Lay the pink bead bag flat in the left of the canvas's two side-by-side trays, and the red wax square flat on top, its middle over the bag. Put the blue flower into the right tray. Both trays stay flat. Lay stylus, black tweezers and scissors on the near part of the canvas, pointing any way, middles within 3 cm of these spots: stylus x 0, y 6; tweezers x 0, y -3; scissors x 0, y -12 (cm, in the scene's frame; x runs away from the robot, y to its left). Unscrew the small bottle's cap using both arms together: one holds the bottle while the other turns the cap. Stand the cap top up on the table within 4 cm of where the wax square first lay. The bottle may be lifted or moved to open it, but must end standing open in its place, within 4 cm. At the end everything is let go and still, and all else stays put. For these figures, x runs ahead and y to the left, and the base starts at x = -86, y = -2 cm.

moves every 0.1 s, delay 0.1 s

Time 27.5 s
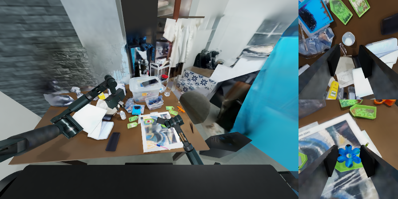C545 R538674345518583553595501468039e576643245 L437645365499600500455500411033e382603309 E500545

R502509501
R501503500
hold
hold
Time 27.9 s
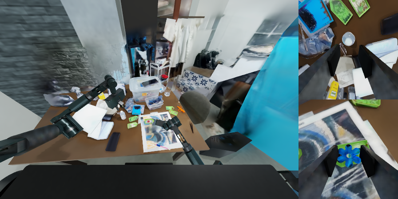C545 R538672348519583553595499468039e578639249 L436641367499600500456500410033e381599310 E500545

R500504500
R500508500
R500506499500500500514
R501502499500500500514e512502509
R500491499e512501514
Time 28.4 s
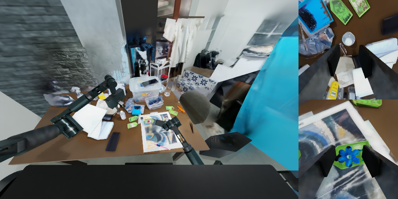C545 R537674348518583553595500468053e579639250 L436641367499600500456500410033e381599310 E500545

R500481500
R497482489496488498500
R493486478491476496500
R494493471489472494492e527502512
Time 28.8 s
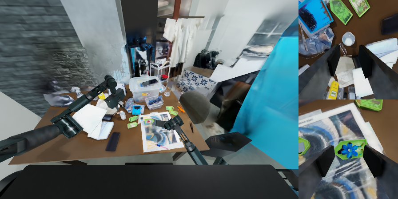C545 R536667342511586550599495487053e585640254 L436641367499600500456500410033e381599310 E500545

R492499467489469494492e528500514
R492501467489468493493
R492501466488468493495
R492500467488468494494
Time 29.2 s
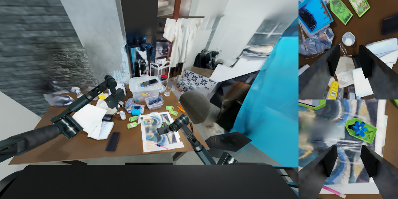C545 R532666327498594535592488538043e594639259 L436641367499600500456500410033e381599310 E500545

R492501467488468494495
R492501467488468494494
R492501467488469493494e505492524
R492503466488469493493e502491524
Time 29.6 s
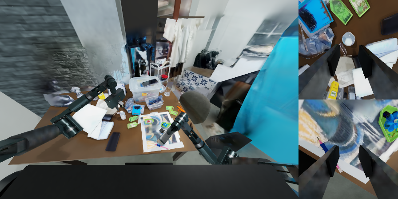C545 R528666311495599513561493579034e596637266 L436641367499600500456500410033e381599310 E500545

R492505466488468494495
R494509478492479496500
R497512492497491498500
R499508497498496499500
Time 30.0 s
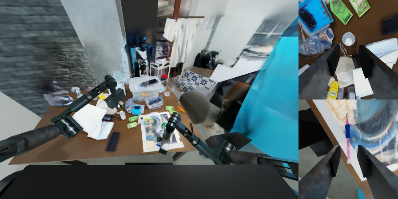C545 R526670301500600500532500595030e596635271 L436641367499600500456500410033e381599310 E500545

R500503499
hold
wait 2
R499509501
R498518502
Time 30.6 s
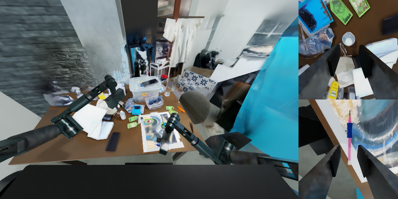C545 R525672301500600499531501595030e597635271 L436641367499600500456500410033e381599310 E500545

R499519501
R500518500
R500511500501500500470
R500503499501500500470
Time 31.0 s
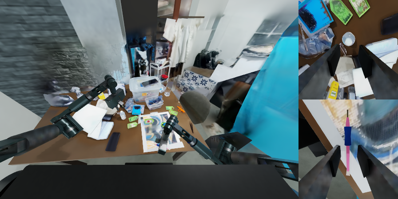C545 R525678303500600500530500595007e597635270 L436641367499600500456500410033e381599310 E500545

R500501499500500500493
R500501500500500500494
R500501500500500500494
hold
R500491500
R499481500
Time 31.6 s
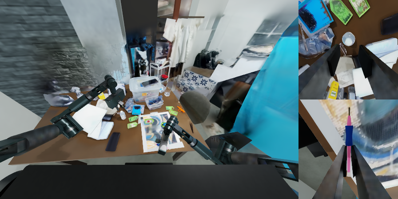C545 R525678301500600500530500595007e596635270 L436641367499600500456500410033e381599310 E500545

R490479508500511500494
R481480514500521500494
R472489518500528500494
R466497522500534501494
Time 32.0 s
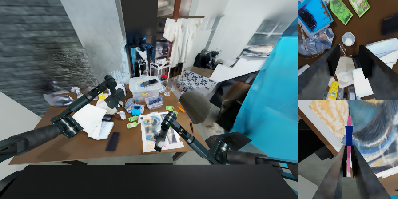C545 R519670307501600499557500582007e586634271 L436641367499600500456500410033e381599310 E500545

R465499522500535501494
R465500522500535500494
R465501522499534501494e464484508
R465502522499534501494e469482512
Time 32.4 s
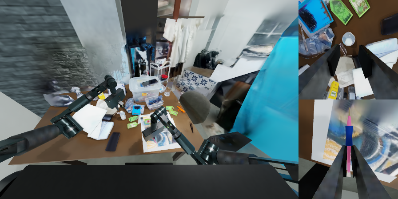C545 R503671316500600499592500540007e568629271 L436641367499600500456500410033e381599310 E500545

R473508519500528500494
R478515513500522500494
R488518507500512500494
R496518500e511500511
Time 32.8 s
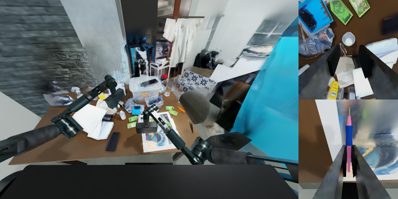C545 R496680321500600500600500506007e561629270 L437645365499600500455500411033e382603308 E500545

R500511499e513500513
R504503503
hold
hold
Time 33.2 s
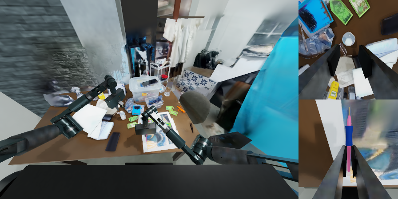C545 R495682320500600499600500507007e562628272 L437645365499600500455500411033e382603308 E500545

hold
R501501501500500500514
R500501500500500500514
R501490500
R501479501e507494517
R518475505500501500500e522498521
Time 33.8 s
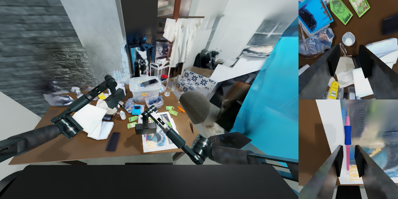C545 R493674322499600498600501507021e564624277 L436641367499600500456500410033e381599310 E500545

R539475511501502499500
R552488514501503500500
R559499514501504500500
R562502514501504499505
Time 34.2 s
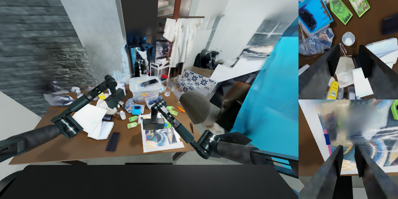C545 R514667328500600500600500502021e578626282 L436641367499600500456500410033e381599310 E500545

R562503513500504500505
R562502513500504500500
R562502513500504500500
R563502513500504500500
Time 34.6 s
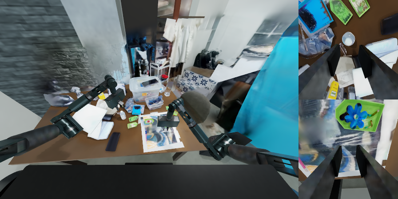C545 R541667333499600500600501497025e597630280 L436641367499600500456500410033e381599310 E500545

R563502513500504499500
R562502512500504499506
R563502512500504499506
R563502513500504499500
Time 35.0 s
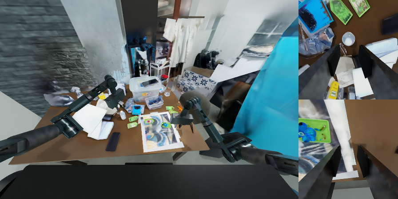C545 R568668339500600499600500492031e615630278 L436641367499600500456500410033e381599310 E500545

R562501513500504500500
R558502511500504500500
R555503510500504499500
R536506507
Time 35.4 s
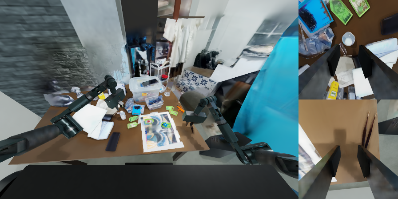C545 R593668344500600499599500487031e628628275 L436641367499600500456500410033e381599310 E500545

R519510504
R507507501
R501502499
hold
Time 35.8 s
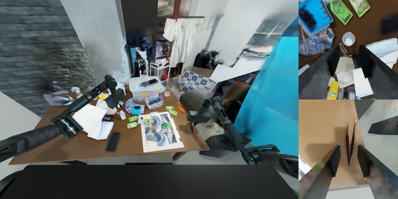C545 R599675341500600499599500485031e633631269 L437645365499600500455500411033e382603309 E500545

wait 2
R500509499501502501500
R501517499501504501500
R502518498
R501517498
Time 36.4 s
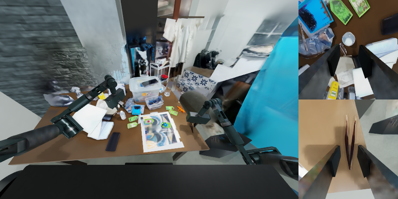C545 R599680341499600500598501482031e633633267 L437645365499600500455500411033e382603309 E500545

R500510499500500500469
R500503499500500500469
R500501500500500500492
hold
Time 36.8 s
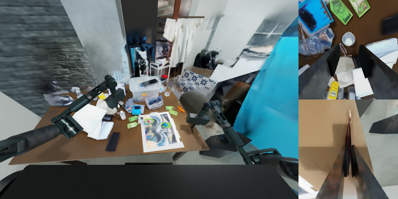C545 R600682341500600500598501482005e633633266 L437645365499600500455500411033e382603309 E500545

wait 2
R500489500
R499478500
R481474497500498500496
R463472493500497500496
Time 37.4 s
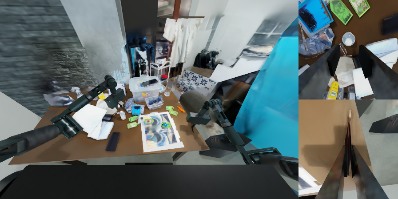C545 R597676339500600499598500482005e630633268 L438645365499600500455500411033e382603309 E500545

R448484489501495500496
R440497487501494500496
R436501485500494501496
R436501486500495501496
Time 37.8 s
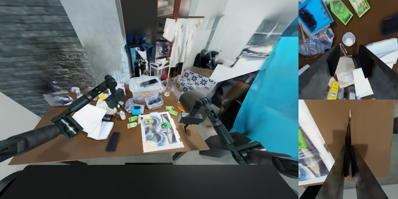C545 R572672334500600500600500490005e618634272 L437645365499600500455500411033e382603309 E500545

R437501486500495500496
R436500485500494500496
R436500484500494501496
R437500485500494501496
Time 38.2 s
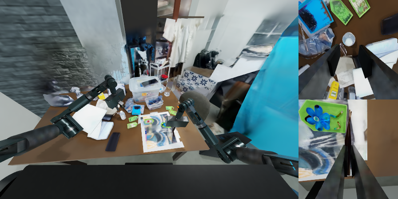C545 R545672327500600500600500498005e601635275 L437645365499600500455500411033e382603308 E500545

R438501485500494500496
R439502485500494500496
R456512489500496501496
R472523493500497501496
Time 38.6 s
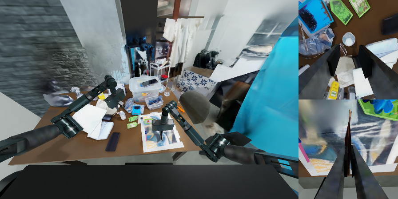C545 R521674322499600501600501506005e587634275 L437645365499600500455500410033e382603308 E500545

R488525496
R499522498
R500512499
R500503499
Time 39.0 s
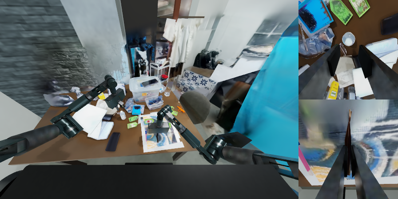C545 R517678325499600500600501507005e583631277 L436641367499600500456500410033e381599310 E500545

hold
hold
R500501500500500500522
R500501500500500500522
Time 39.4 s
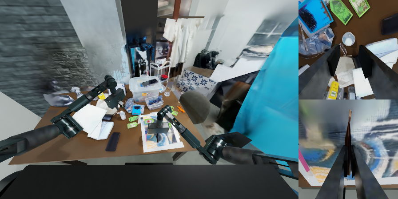C545 R517678325499600500600501507019e583631277 L436641367499600500456500410033e381599310 E500545

R501490500500500500507
R501478501
R515475515500498500500
R529475527500495500500
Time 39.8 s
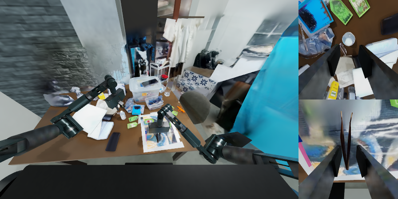C545 R519671326499600499600501510026e585629280 L436641367499600500456500410033e381599310 E500545

R541485537501494500500
R547496542500493500500
R550499542500493499506
R550499542501492499506
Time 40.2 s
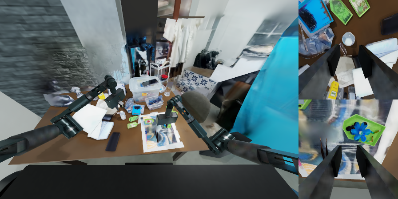C545 R538667342499600499598501521031e596625288 L436641367499600500456500410033e381599310 E500545

R550499542500492499500
R549499542500493499500
R549498542500493500505
R550498542500493500505
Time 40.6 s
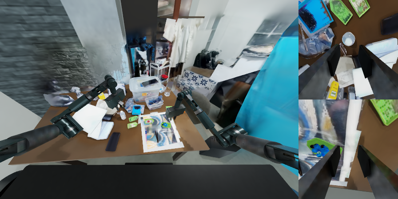C545 R559667360500600498594501534036e607618296 L436641367499600500456500410033e381599310 E500545

R550498542501493499500
R549498541500492499500
R545498539500493500505
R542498536500494500505
